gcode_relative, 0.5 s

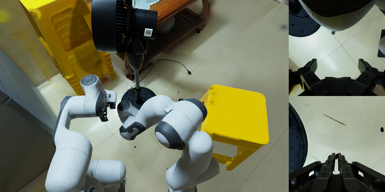R 329 115 61, 0 0 -100, -98 18 0, 7. L 325 223 309, -1 -3 -100, -100 -4 1, 85. Camera -106 -16 1243, 50 2 -86, 0 -100 -2

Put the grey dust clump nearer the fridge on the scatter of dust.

T1 G91 G1 X7.8 Y-27.0 Z4.9 A0.0 B0.0 C0.0 S0.0
